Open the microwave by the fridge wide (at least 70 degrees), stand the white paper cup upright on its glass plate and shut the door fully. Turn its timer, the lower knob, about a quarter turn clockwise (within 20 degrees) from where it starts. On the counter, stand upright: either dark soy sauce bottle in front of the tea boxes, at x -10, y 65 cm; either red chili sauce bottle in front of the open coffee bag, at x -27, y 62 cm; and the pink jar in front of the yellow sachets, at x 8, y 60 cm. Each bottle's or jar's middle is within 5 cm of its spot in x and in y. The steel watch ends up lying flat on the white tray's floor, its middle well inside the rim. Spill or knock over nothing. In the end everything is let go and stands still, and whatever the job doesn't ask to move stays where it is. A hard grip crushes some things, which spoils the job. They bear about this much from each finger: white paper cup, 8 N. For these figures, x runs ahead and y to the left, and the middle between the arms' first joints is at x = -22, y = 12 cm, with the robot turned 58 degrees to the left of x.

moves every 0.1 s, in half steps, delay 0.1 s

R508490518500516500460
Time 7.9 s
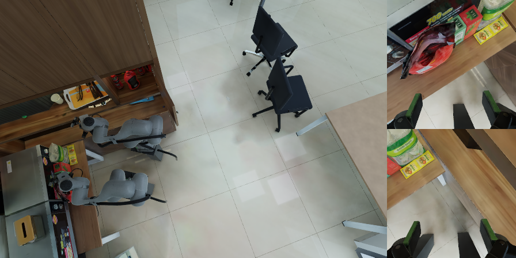C573 R275933380453588509523503597091e424889368 L253937275454589509520500598091e402890262

R515482535500534500460
R523472553503548501462
R529462564504556501472
R533456569506560500482
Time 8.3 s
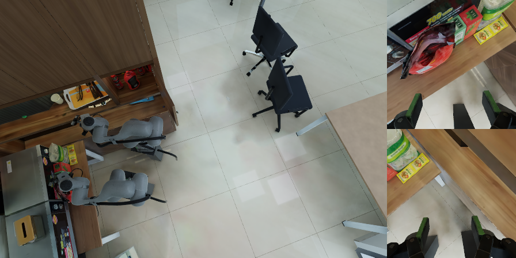C573 R276932383454588513536505593063e424890365 L253937275454589509520500598091e402890262

R535456569506562500492
R535456569506562500500
R534458567506562500500
R533458565506562498500
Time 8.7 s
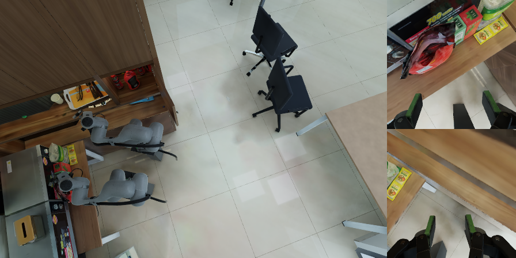C573 R281927394460588528563504578050e422892353 L253937275454589509520500598091e402890262

R533458565506562498500
R533458563506562498500
R532460561506562498500
R532462561505562496500
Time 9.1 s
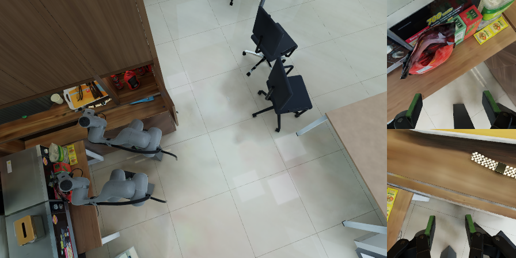C573 R286923403470587539582504556050e418892344 L253937275454589509520500598091e402890262

R530462560503562497500
R527464558503562497500
R525466557503562497500
R524470555503562495500
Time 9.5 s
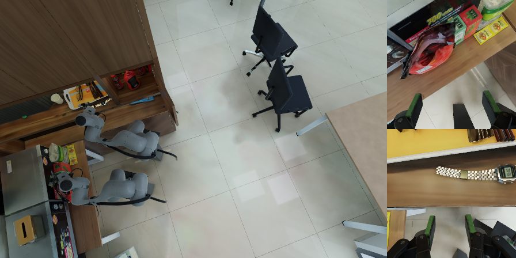C573 R290919410480587546594504534050e411892337 L253937275454589509520500598091e402890262

R523474551503562495500
R522476548503562495500
R521478546503562495500
R520480542503562495500
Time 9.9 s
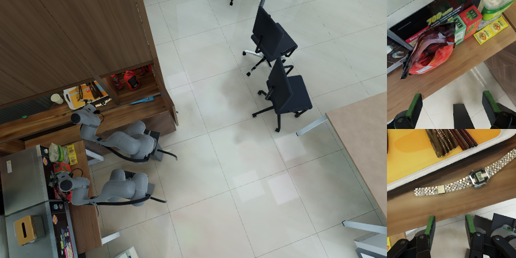C573 R295917418496586550600503502050e400888331 L253937275454589509520500598091e402890262

R520480542503562495500
R517480541503560495500
R517482539501560496500
R517482539501562496500
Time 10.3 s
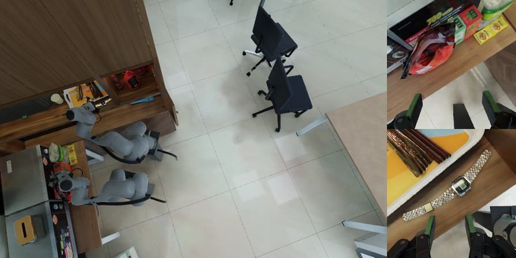C573 R298916423511586550596502474050e389885328 L253937275454589509520500598091e402890262

R516482537501562496500
R516482537501562496500
R516484537501560496500
R515484535500560494500
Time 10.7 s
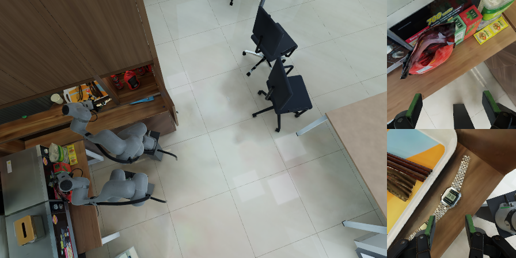C573 R302916428526586544585502447050e378881329 L253937275454589509520500598091e402890262

R515484535500560494500
R508484525501544496500
R505484523501540496500
R506484519501538496500
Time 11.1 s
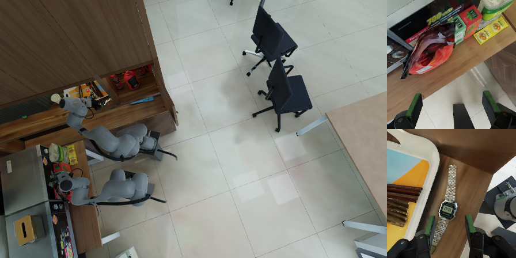C573 R305916433536586536570501428050e369878332 L253937275454589509520500598091e402890262

R507484517501538496500
R502486514501530496500
R503486516501528496500
R503488516501530496500
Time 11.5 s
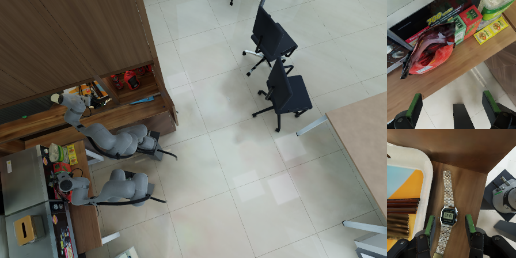C573 R306915435542586531558501419050e364875335 L253937275454589509520500598091e402890262

R505486515501532496500
R505486515501530496500
R502486512499522496500
R499488509499514498500
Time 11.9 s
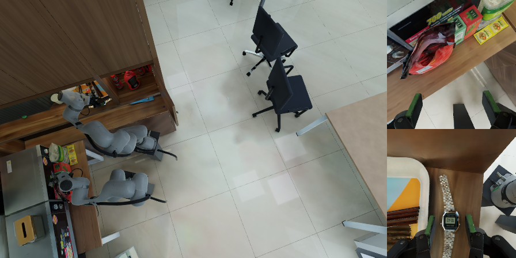C573 R307915437546585525548500412050e360874337 L253937275454589509520500598091e402890262

R497488505501510497500
R496488501501506497500
R497488499501506496500
R497488499501504496500
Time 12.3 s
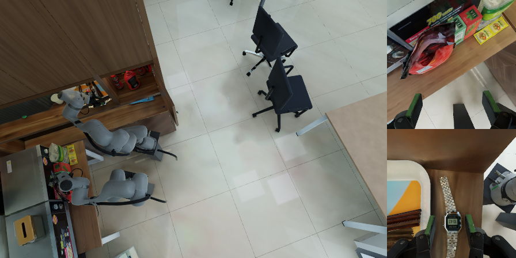C573 R307915437546585524546500411050e359873339 L253937275454589509520500598091e402890262

R498490501
R499492503
R501496504
hold
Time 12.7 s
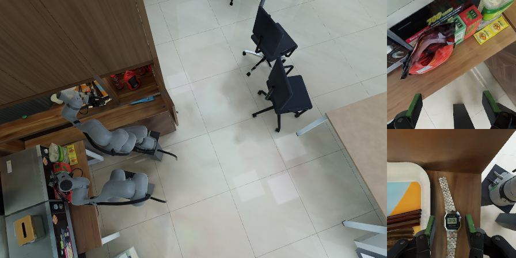C573 R307914437548585524545500411050e358873339 L253937275454589509520500598091e402890262

hold
hold
hold
hold
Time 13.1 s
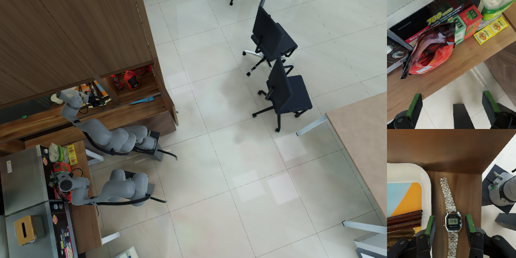C573 R307914437548585523544500410050e358873340 L253937275454589509520500598091e402890262

R501516497
R505532496
R506544498
R506552498
R503550501
R500548500502496506500
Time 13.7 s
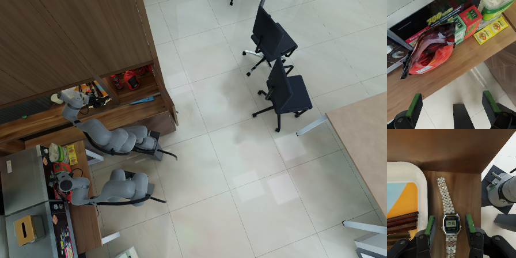C573 R308917437550584522543498410050e358873340 L253937275454589509520500598091e402890262

R499552503502496506500
R497554503502496506500
R494542502502496508500
R494532502502496508500
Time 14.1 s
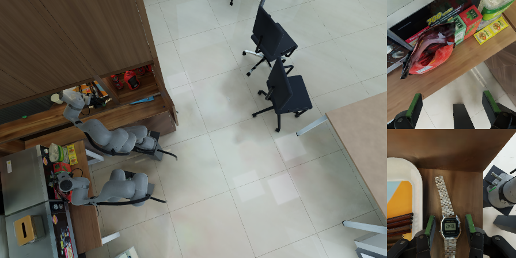C573 R309921437551583522544497410050e358873339 L253937275454589509520500598091e402890262

R492522501502496508500
R492518501503498510500
R492518501503498510460
R492518501503498510460
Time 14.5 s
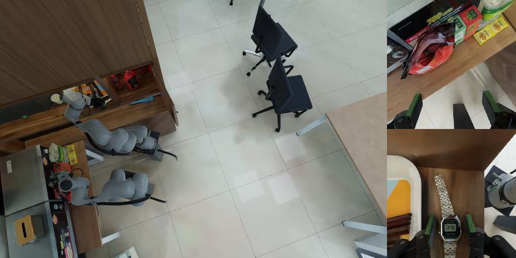C573 R308922437550584522544497410048e359873339 L253937275454589509520500598091e402890262

R494516500502498508460
R501514496499498504462
R502514493499500503468
R502514493497500503468
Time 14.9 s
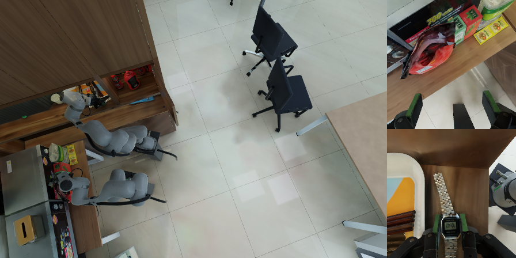C573 R307923438548584525545501411032e359874338 L253937275454589509520500598091e402890262

R502514493496500501468
R502514493
R502514493
R502514493
R502514493
R505500490
R506486487
R508468485
R510448484
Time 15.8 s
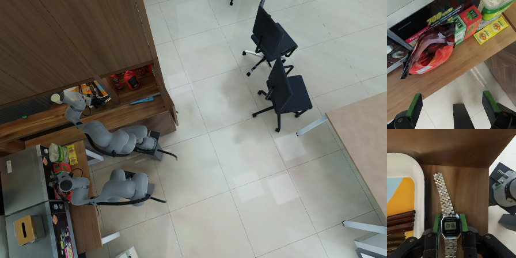C573 R307922438547585525545502411032e359874337 L253937275454589509520500598091e402890262

R508450487
R505456490
R504466492
R506474494495496497490
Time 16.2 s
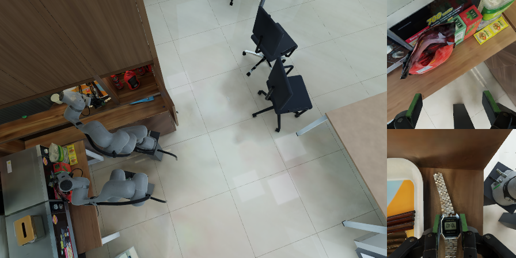C573 R308919437547585525544503410032e360874337 L253937275454589509520500598091e402890262

R506476494495496497490
R505478496
R502484499
R500492500
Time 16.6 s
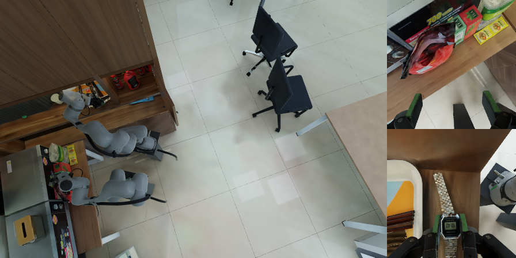C573 R308916436547585524545501411032e360874337 L253937275454589509520500598091e402890262

hold
hold
R501502504
R501502504
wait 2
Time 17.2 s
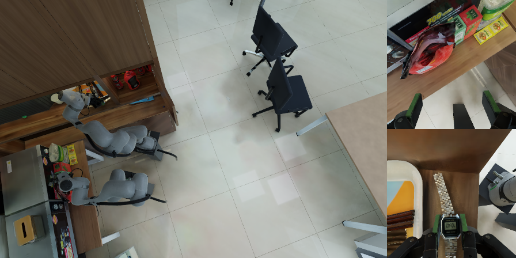C573 R308916435547585524545500411032e360874337 L253937275454589509520500598091e402890262

hold
hold
hold
hold
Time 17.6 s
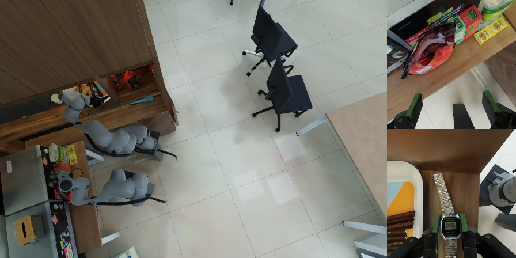C573 R309916436547585524545500411032e360874337 L253937275454589509520500598091e402890262

hold
R480490511500484500490
R461478523500468500490
R445474537500456500490
R436476544501448502490
R437486547499446503490
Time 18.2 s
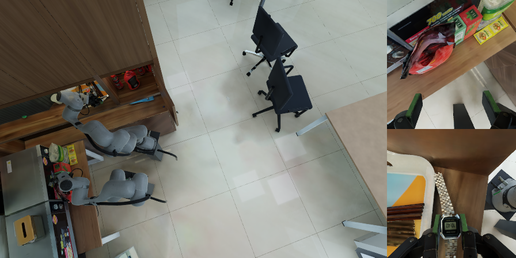C573 R303913439543584532560500420032e361873339 L253937275454589509520500598091e402890262

R440492549499444503490
R443498550499444503490
R443500550499444503490
R443504550500444500490
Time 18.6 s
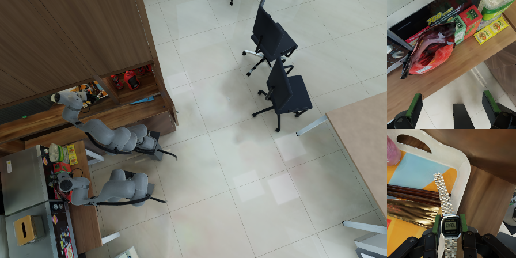C573 R294911445532585542580500440032e363871342 L253937275454589509520500598091e402890262

R443508550500444500490
R443508550500444500490
R441508551501444502490
R441508551501444502490
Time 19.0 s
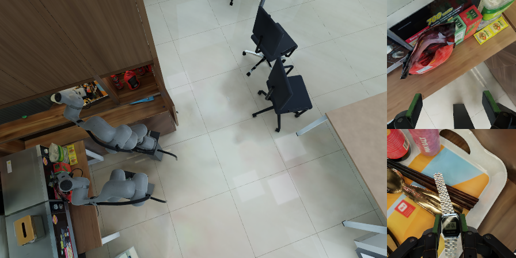C573 R285911452520585549593499464032e365869346 L253937275454589509520500598091e402890262

R439506551501444502490
R439508551501442502490
R438508549501442502490
R438512549501444502490
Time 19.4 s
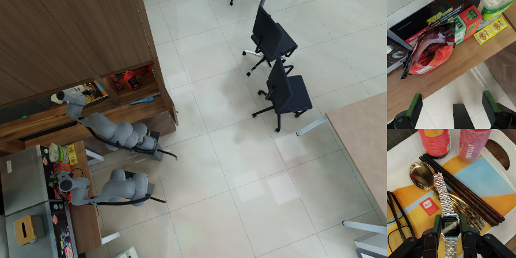C573 R276911460505585552600499491032e366867352 L253937275454589509520500598091e402890262

R436516550501444502490
R441528544501450502490
R449534537501456502490
R459536528501464502490
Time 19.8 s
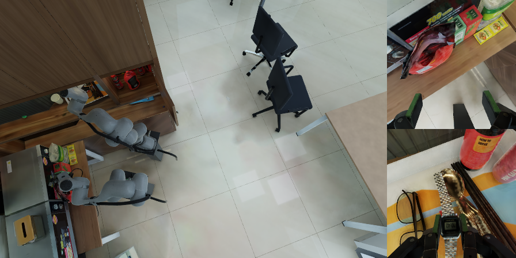C573 R267914467493585552599498516032e366866358 L253937275454589509520500598091e402890262

R470528518501472504490
R480524511499480504490
R487520504500486506490
R490520501500490506490
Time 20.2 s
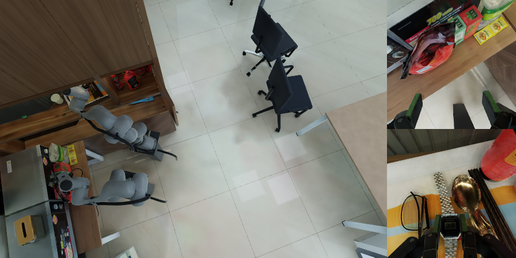C573 R264919470488585551596497527032e365865362 L253937275454589509520500598091e402890262

R492520501500492506490
R494516500500494506490
R496514499500496506490
R497516499500496506490
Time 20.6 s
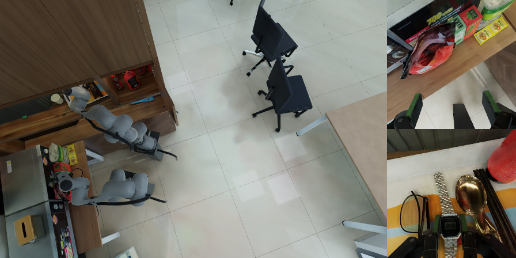C573 R263921470487585550596497529032e365864363 L253937275454589509520500598091e402890262

R497514499500496506490
R499512498500496506490
R501512497
R501510497
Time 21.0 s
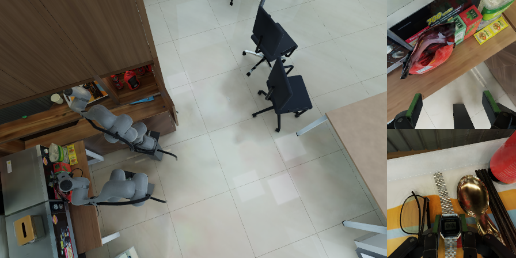C573 R262922470486585551595498530032e365864363 L253937275454589509520500598091e402890262

R501510496
R503510495
R503510495
R503510495
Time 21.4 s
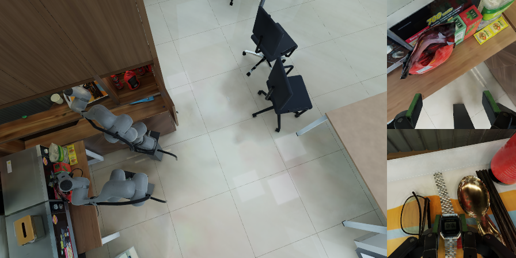C573 R262922471485585551595498530032e365864363 L253937275454589509520500598091e402890262

R504510494
R506510494
R506510494
R506510494
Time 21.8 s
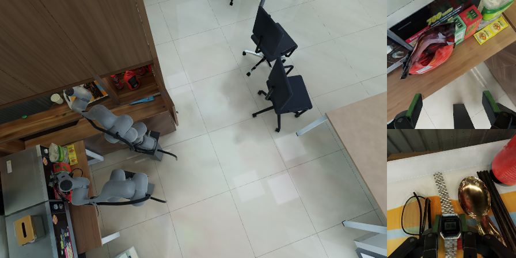C573 R262922471483584551595500531032e366864363 L253937275454589509520500598091e402890262

R506510494
R506510494
R506510494497502499514
R506510494497502499511
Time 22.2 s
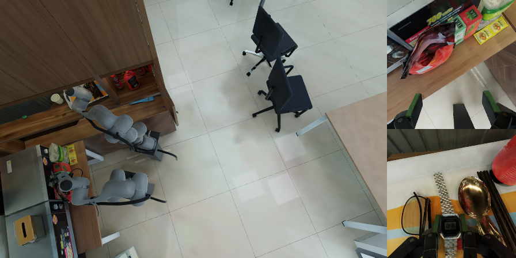C573 R262922471483584551595500531032e366865362 L253937275454589509520500598091e402890262

R506510494497502499511
R506510494497502499505
R507508496
R507508496
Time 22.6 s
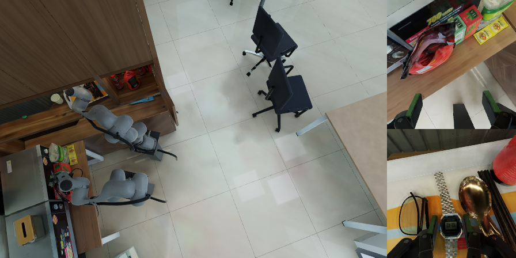C573 R262922471483584551595500532043e366865362 L253937275454589509520500598091e402890262

R506508494
R506508494
R506508494
R506508494
R506508494
R506508494
R506508494
R508462493502504499500
R512416492504508501500
R521388487516518503532
R528368483527526506531
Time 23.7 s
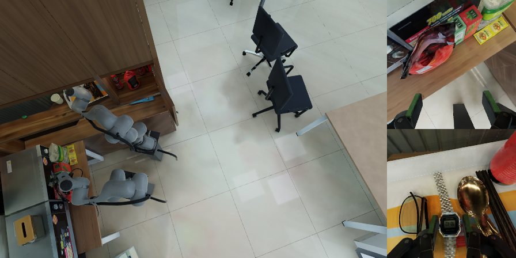C573 R263917470483583552595500530045e367865360 L253937275454589509520500598091e402890262

R546372473536534507529
R562384465542538506520
R582384455537534503510
R601384447530530503500
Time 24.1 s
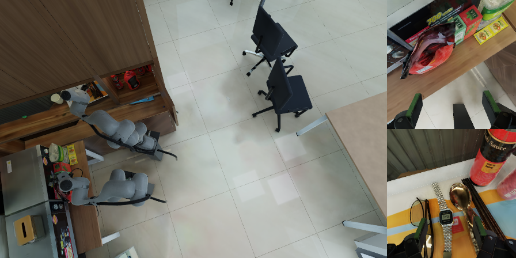C573 R268902465487574566598500519074e372868350 L253937275454589509520500598091e402890262

R611378441523524501500
R615374440517520501500
R587406457513514500500
R555440474508508499500
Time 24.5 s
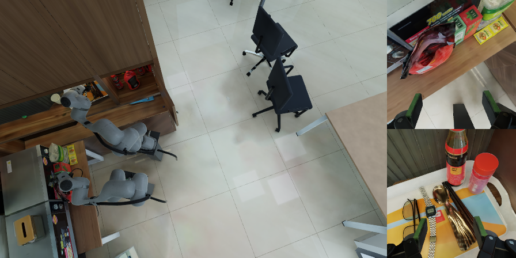C573 R281888458492569572599500511073e377873340 L253937275454589509520500598091e402890262

R526470490504504499500
R510486499
R505490503
R504486501
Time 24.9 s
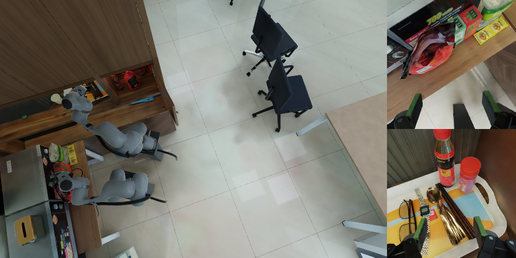C573 R285884456493567574600500510073e380876336 L253937275454589509520500598091e402890262

R503484501
R503484501
R501484502
R501488502
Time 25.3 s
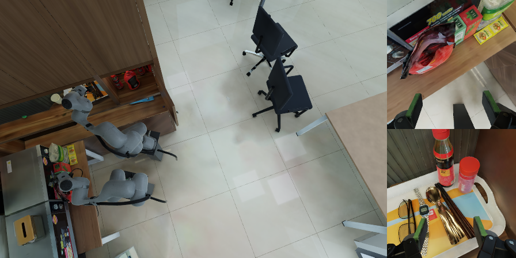C573 R286883455493567574600500509073e380876336 L253937275454589509520500598091e402890262

R499492504
R499498504
R497502505
R499502503
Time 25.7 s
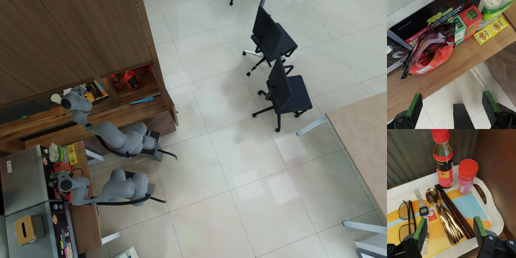C573 R286882455494567574600500509073e380876336 L253937275454589509520500598091e402890262

hold
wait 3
L500504500e498498501
L500514500507500496500e494492502
L502530499513500489500e487484504
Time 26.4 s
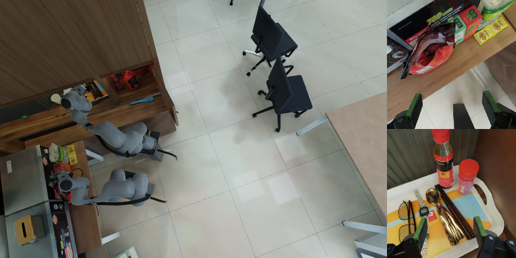C573 R285883456494567574600499509073e380876337 L253937275455589509520500598091e402889262

L502548499522500484500e476474510
L503564497531500479500e464462514
L503576495539498477500e453454517
L504582492546496475500e443446518
